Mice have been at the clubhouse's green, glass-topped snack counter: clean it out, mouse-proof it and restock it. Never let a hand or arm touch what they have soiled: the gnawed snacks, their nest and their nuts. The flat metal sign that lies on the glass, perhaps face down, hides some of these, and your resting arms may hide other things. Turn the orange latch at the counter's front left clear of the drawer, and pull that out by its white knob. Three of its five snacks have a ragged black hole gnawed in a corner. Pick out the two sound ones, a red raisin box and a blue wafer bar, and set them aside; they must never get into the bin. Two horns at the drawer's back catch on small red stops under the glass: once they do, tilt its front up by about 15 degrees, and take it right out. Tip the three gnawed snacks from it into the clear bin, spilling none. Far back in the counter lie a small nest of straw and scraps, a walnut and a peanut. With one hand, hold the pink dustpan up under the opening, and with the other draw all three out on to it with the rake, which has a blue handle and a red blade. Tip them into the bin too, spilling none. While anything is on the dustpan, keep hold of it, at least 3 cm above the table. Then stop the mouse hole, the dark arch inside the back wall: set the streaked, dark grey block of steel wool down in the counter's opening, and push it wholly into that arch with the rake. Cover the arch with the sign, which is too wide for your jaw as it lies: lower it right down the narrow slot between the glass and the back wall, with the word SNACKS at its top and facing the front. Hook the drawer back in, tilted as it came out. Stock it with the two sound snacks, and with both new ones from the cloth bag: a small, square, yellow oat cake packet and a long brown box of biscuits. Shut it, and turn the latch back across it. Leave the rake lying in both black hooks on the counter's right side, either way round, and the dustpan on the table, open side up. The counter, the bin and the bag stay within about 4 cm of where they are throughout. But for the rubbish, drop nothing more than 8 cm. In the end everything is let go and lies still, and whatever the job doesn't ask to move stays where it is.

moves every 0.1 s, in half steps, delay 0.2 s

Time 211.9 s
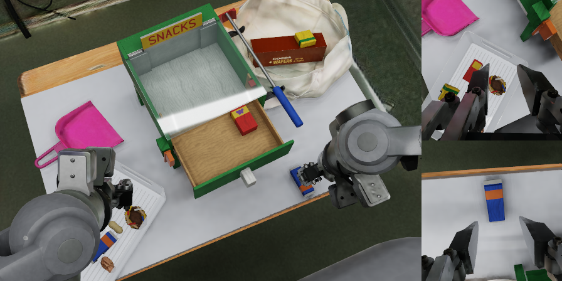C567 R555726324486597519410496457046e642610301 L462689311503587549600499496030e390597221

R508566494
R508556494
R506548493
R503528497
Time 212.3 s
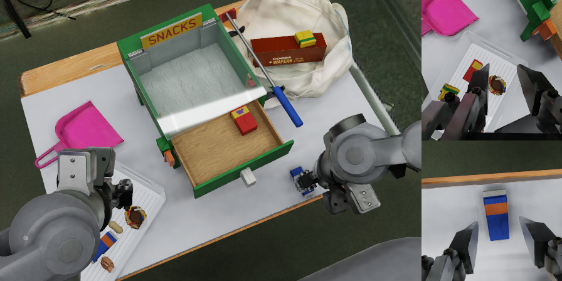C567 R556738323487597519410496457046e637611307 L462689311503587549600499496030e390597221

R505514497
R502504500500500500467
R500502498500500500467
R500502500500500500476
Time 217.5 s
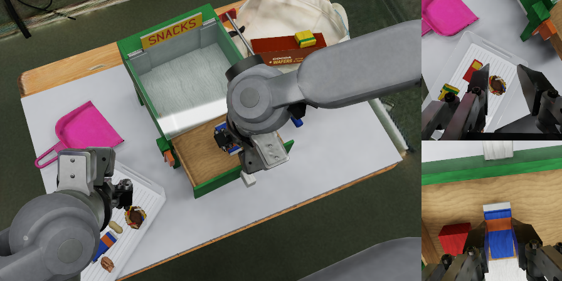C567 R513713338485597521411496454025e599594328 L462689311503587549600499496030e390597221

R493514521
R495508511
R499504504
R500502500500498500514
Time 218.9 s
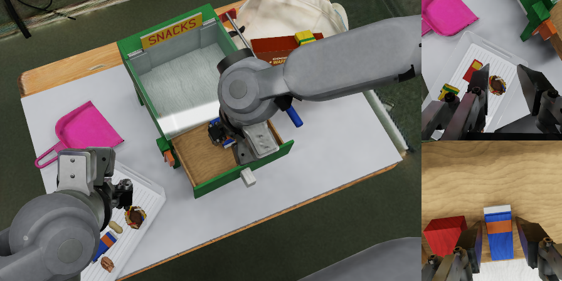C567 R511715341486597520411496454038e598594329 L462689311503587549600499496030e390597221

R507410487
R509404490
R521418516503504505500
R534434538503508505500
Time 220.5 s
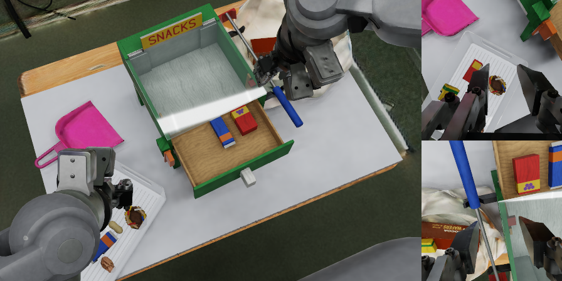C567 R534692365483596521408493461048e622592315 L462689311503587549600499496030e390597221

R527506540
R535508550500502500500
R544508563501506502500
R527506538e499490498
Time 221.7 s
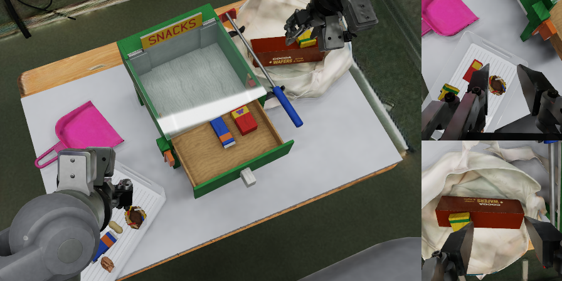C567 R551697391481596521406489467056e615582316 L462689311503587549600499496030e390597221

R529516532500504498500
R521522530
R526522529500504500500e470498513
R521518524e468494510
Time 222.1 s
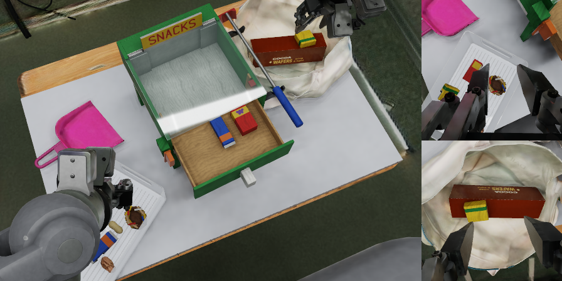C567 R558701400482596521405489470056e608579319 L462689311503587549600499496030e390597221

R519514521
R514510518
R508506510
R504506507500502500500e468484504
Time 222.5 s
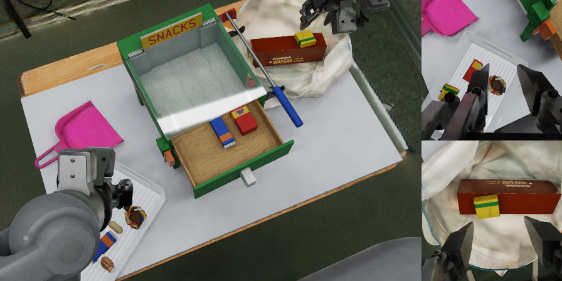C567 R561704404482596521405489471056e603579321 L462689311503587549600499496030e390597221

R504510507e459482506
R514510512
R512510511502502499500
R506508508
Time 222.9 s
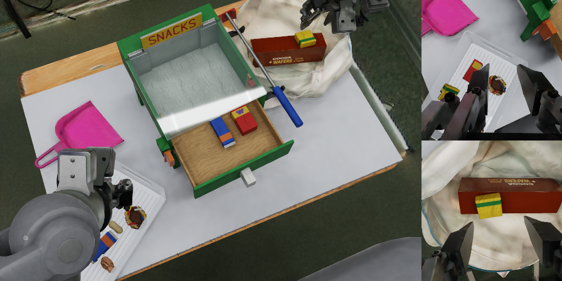C567 R561705405481596521405488472056e599578322 L462689311503587549600499496030e390597221

R503504503e477492502
Re477490502
R504498501
hold
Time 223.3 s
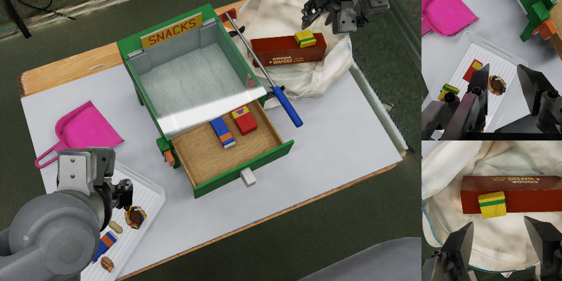C567 R562707406481596522405488473056e597578322 L462689311503587549600499496030e390597221

hold
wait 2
R499510504
R498522508502496499500
R495544511505494497500
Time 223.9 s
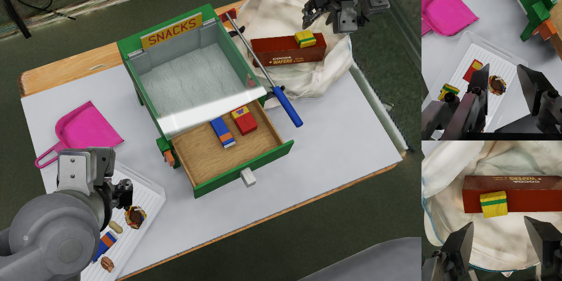C567 R563707407482596523405489472056e595578323 L462689311503587549600499496030e390597221

R491558512507492498500e463524522
R491566510504494499500e457528524
R499564510
R502552509
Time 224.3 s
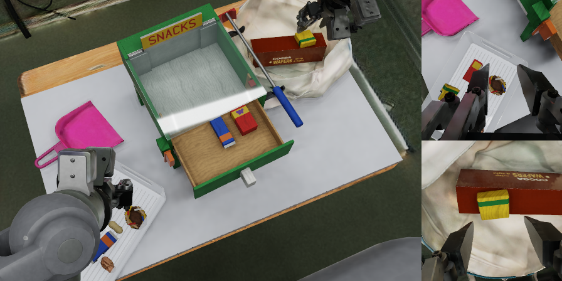C567 R561715409481595526406490468056e592582326 L462689311503587549600499496030e390597221

R496540507
R493522504
R496508501e480502505
R498500501500498500467e483496502
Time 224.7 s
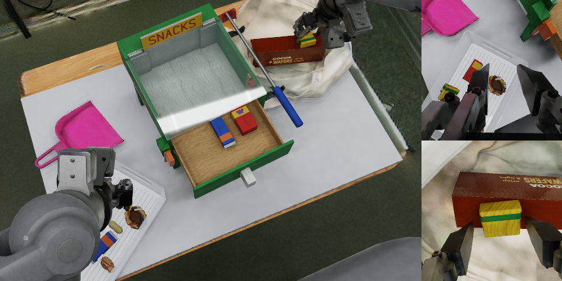C567 R561724411483595526406492468056e587587329 L462689311503587549600499496030e390597221

R503500503500498498467
R501500502500500498476
R500500500500500500485
R500500500500500500485
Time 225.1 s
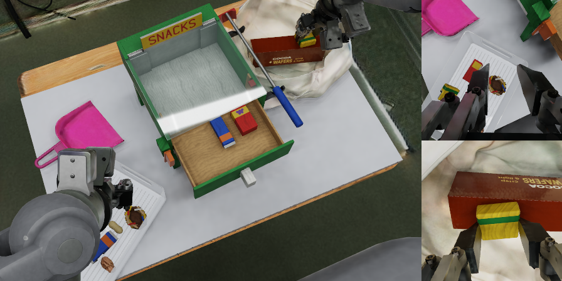C567 R560725411482595526406492467039e585587329 L462689311503587549600499496030e390597221

R500500500500500500485
R502498499
R502496499
R503468495
R506440491
R506410491
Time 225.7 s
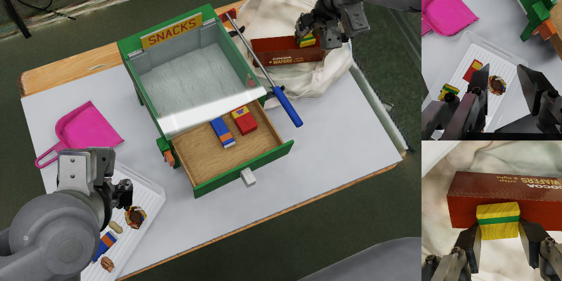C567 R560723410483595525406492467039e586584328 L462689311503587549600499496030e390597221

R507394487
R493398471502498500490
R479410460504496499490
R464442445
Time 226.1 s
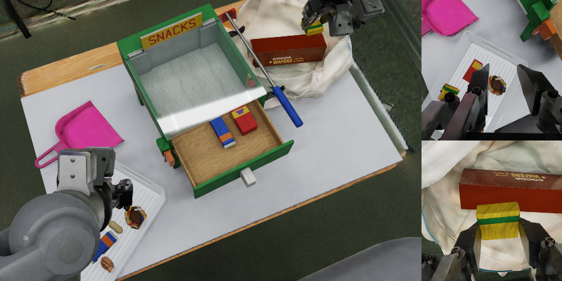C567 R561704407483595526406492467039e589573322 L462689311503587549600499496030e390597221

R454464445502496500490
R453478441
R453482441500496500490
R451484442500494500490
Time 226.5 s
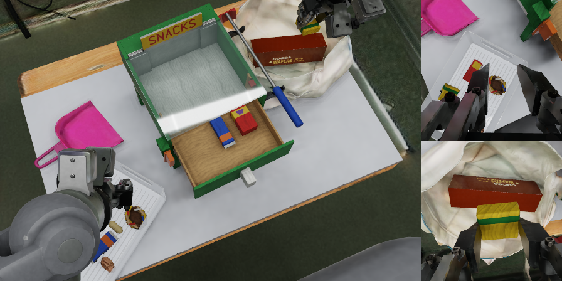C567 R553695396482595527407493465039e590562314 L462689311503587549600499496030e390597221

R448484443
R468490465
R468492465502496499490
R460492455
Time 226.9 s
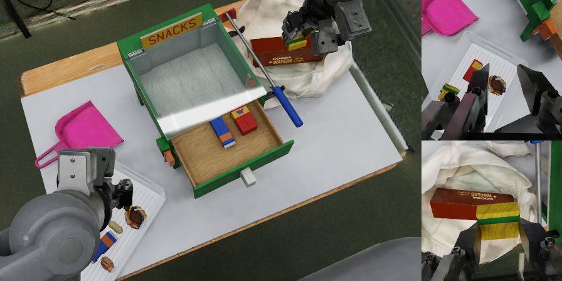C567 R545693386482595527408493463039e587556309 L462689311503587549600499496030e390597221

R448490439
R466492462
R468494463500496500490
R460492455
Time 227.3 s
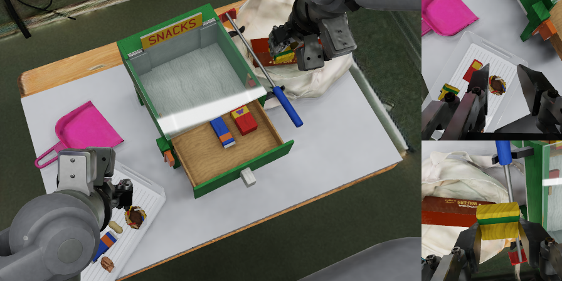C567 R538691377482595527408494462039e584553306 L462689311503587549600499496030e390597221

R447492441500496500490
R466494464
R468496463502496499490
R460496455
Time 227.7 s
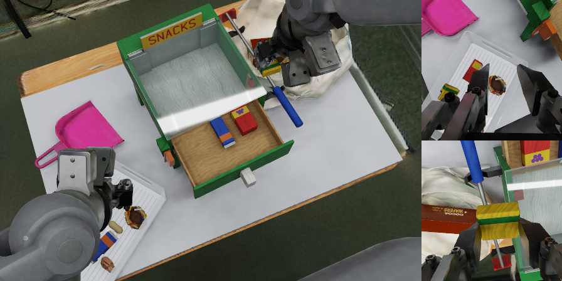C567 R530690369482594527408494461039e581550303 L462689311503587549600499496030e390597221

R448496439500494500490e498494491
R468496463e514502502
R464496462
R456496454
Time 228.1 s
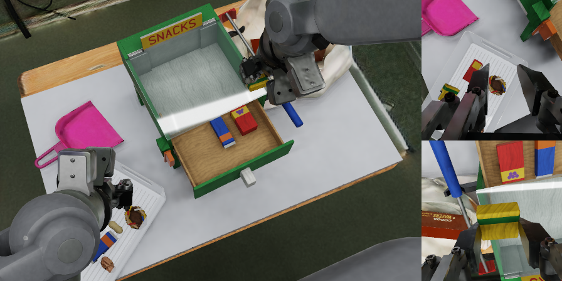C567 R524690361482594528409495460039e578548301 L462689311503587549600499496030e390597221

R447498441500494500490
R468498463e507506506
R468500463e512510511
R455502449501498502490
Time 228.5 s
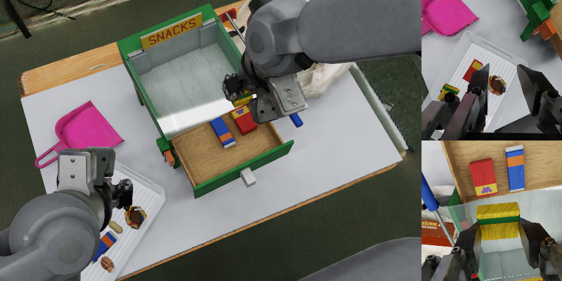C567 R516689352482594528409495458039e576547300 L462689311503587549600499496030e390597221

R447504435
R469504459e499510512
R470508463500494498490e502518523
R459514450
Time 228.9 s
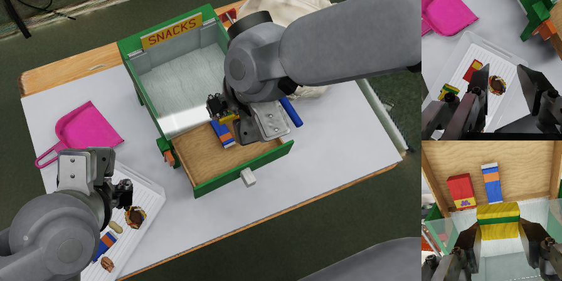C567 R509689343482594529410496457039e574548301 L462689311503587549600499496030e390597221

R456518439500494500490
R469530459502494499490e479528532
R482540473e492542546
R486542476498496501490
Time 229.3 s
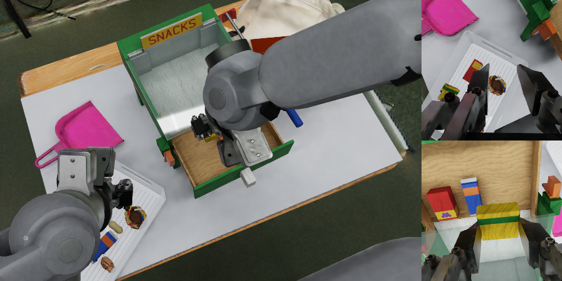C567 R502692336481593530410496456039e571550304 L462689311503587549600499496030e390597221

R490528483
R494522492
R494522499e510534534
R496520501e516538535
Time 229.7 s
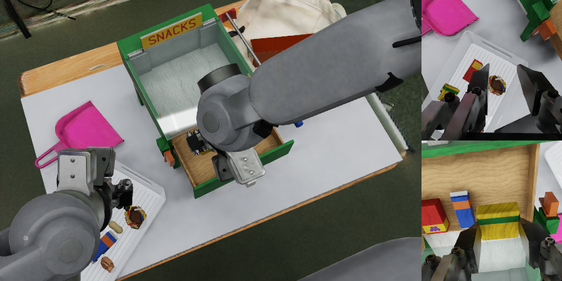C567 R500699333481593530411496454039e569556311 L462689311503587549600499496030e390597221

R493518496
R494514500
R496514501
R498510501e512524519
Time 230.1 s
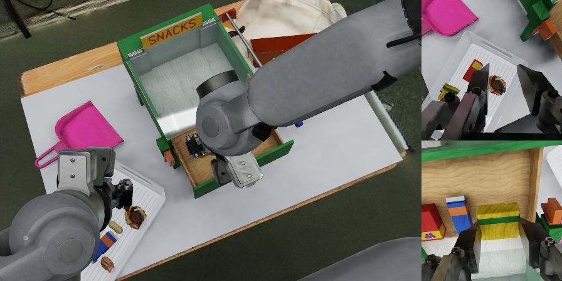C567 R500703333481593530411497454039e570561315 L462689311503587549600499496030e390597221

R500508502e515526520
R494508499
R496504499
hold
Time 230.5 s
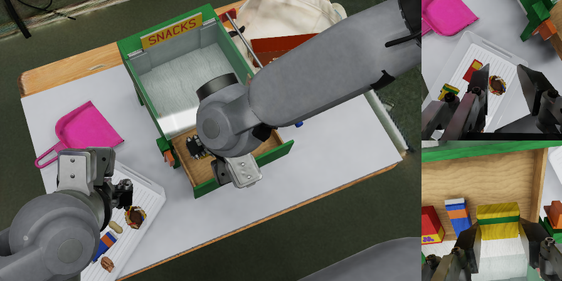C567 R500705333481594530412497454039e571564318 L462689311503587549600499496030e390597221

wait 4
R497508505
R496516507
R492532514
R491546520
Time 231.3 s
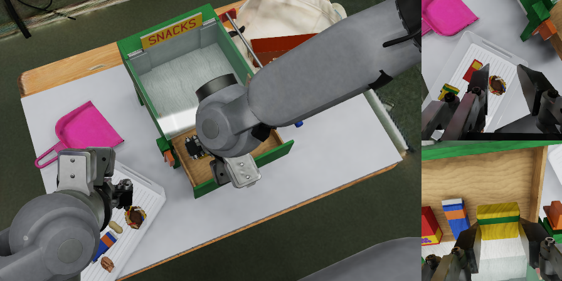C567 R499706334480593530412496454039e570566319 L462689311503587549600499496030e390597221

R492546523e490548530
R493540521e498548531
R493526511
R497514503
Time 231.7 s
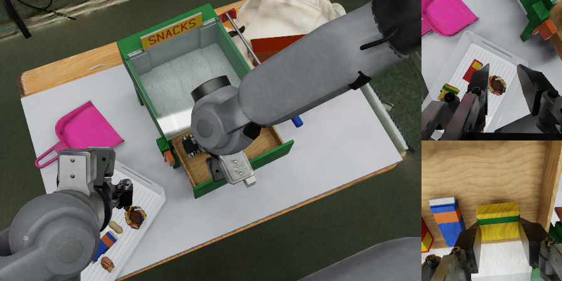C567 R497714338480593530412496453039e568572323 L462689311503587549600499496030e390597221

R498504501498500500514
R498502500500500500512
R498500500500500500509
hold
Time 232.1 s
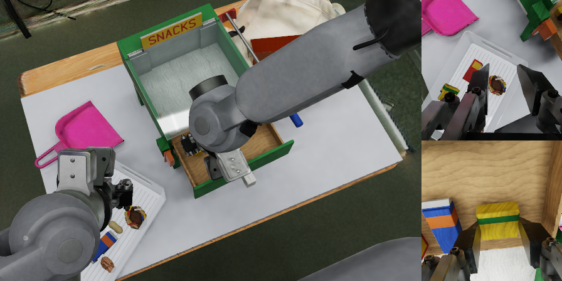C567 R497716339481593530411496454048e568575325 L462689311503587549600499496030e390597221

Re505506503
Re505506503
hold
R500498498
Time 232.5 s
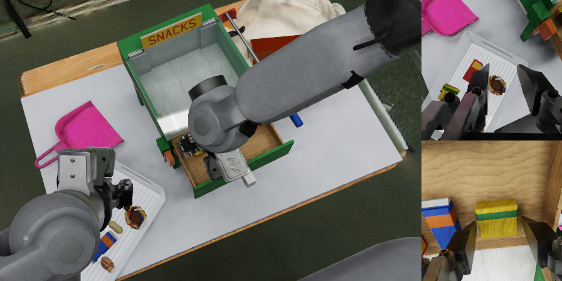C567 R497716339481594530411496454049e568575325 L462689311503587549600499496030e390597221

R502494499
R507470489
R509446482
R507422479e545462477
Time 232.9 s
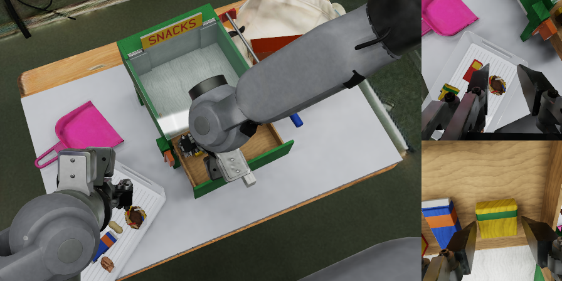C567 R498714338481594529411497454049e571574324 L462689311503587549600499496030e390597221

R507410481e553458470
R502418484500506502500
R501430490499512504500
R502452499495522505500
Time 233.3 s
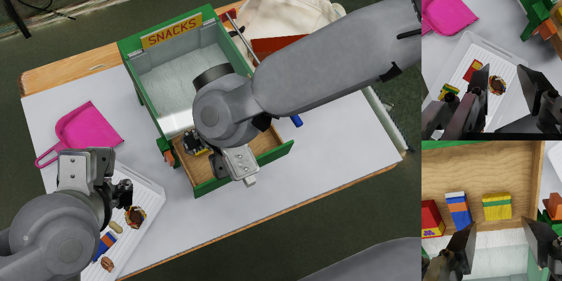C567 R500698334482594529410496456049e578567320 L462689311503587549600499496030e390597221

R507468506493532504500
R513480522493536504500
R517484531492534506500
R524486543492536506506
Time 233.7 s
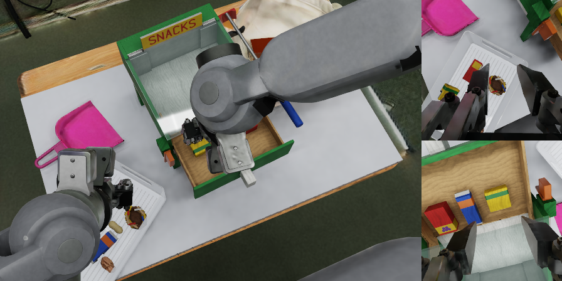C567 R501692334485595528404493472049e583564317 L462689311503587549600499496030e390597221

R533490550491538504506
R536494559491538504506
R541496566491536504500
R528500542495522503500
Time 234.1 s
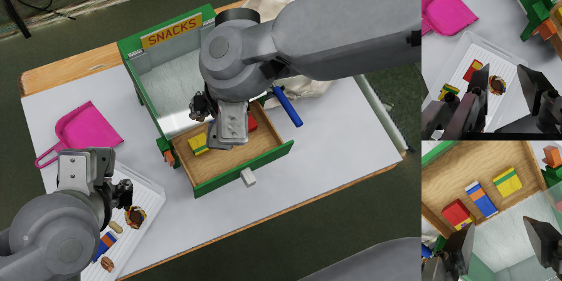C567 R506689341488596525401488498055e589566317 L462689311503587549600499496030e390597221

R526500542495520503500
R535502550493526502500
R533502550496524501500
R531504547495522503500
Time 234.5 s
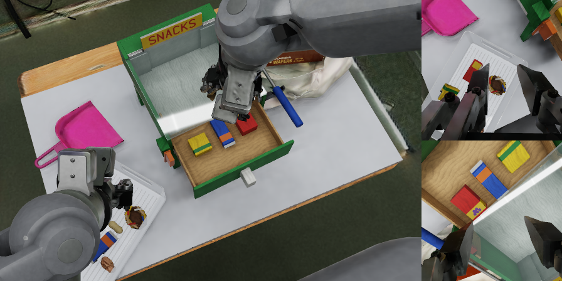C567 R512689351490597522402486517056e594569318 L462689311503587549600499496030e390597221

R536506553493526502500
R537506551493524502500
R534508552493522502506
R539510557493526502506
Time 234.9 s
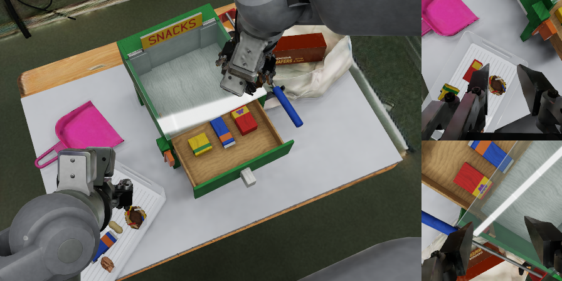C567 R520690362492598519408486536056e598572319 L462689311503587549600499496030e390597221

R536508555495524503500
R536510553495524503500
R539512557493526502500
R536512553494522500500
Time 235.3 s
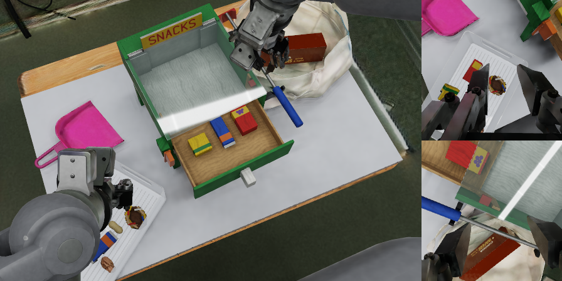C567 R525691371493598516414485549062e600575320 L462689311503587549600499496030e390597221

R536514553493524502500
R539516556493526502500
R537514551496522501500
R535516550493524502506
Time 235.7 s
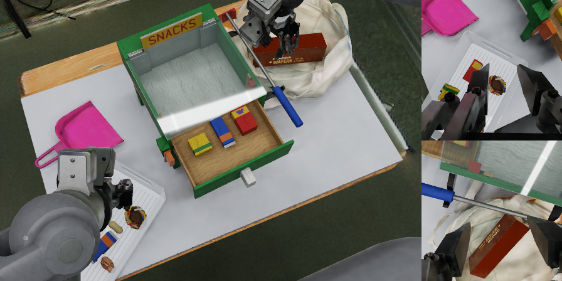C567 R532693381493599513424487564062e600579322 L462689311503587549600499496030e390597221

R537520555493528504506
R531516547496522501500
R530520545493524502500
R530524551493532504500
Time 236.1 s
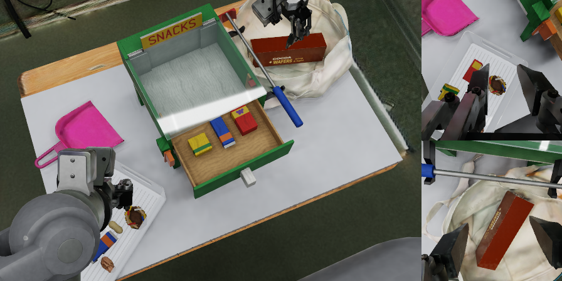C567 R540696392494599509438489578067e598585325 L462689311503587549600499496030e390597221

R527520540496522501500
R522522535494522500500
R518526536493528504500
R519522530496522501500
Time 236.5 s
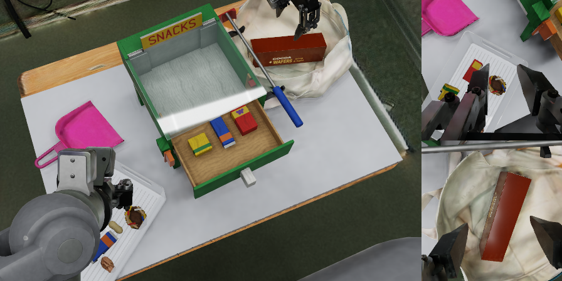C567 R545700400492600505453492588067e596591328 L462689311503587549600499496030e390597221

R515522520496520501500
R508522518495520503500
R513526516493520502500
R508518510496514501500
